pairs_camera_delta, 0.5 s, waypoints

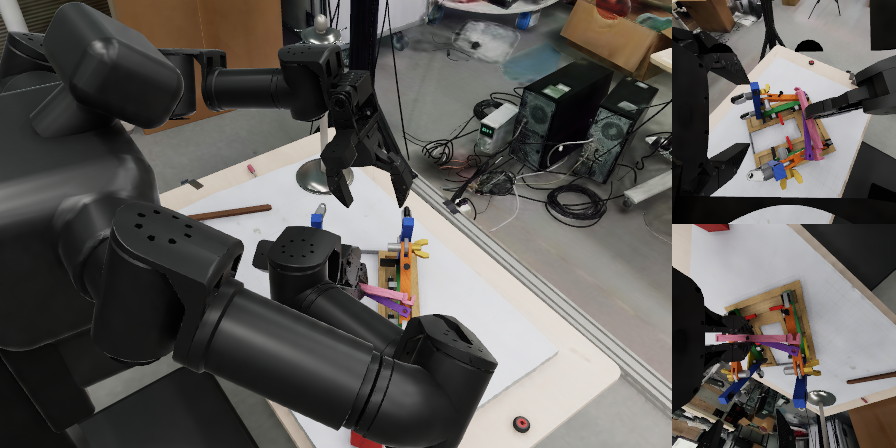R 42 115 1090, 27 29 92, 23 -94 23, 14. L 82 -26 1149, 30 79 54, -86 -1 51, 108. Camera 977, 0 -72 -70

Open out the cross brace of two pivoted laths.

R: position x=+3 y=-2 z=+3 rotation rx=+0.7 ry=+1.1 rz=+0.4 grip=-14 | L: rotation rx=-0.1 ry=+0.0 rz=+0.0 grip=-1
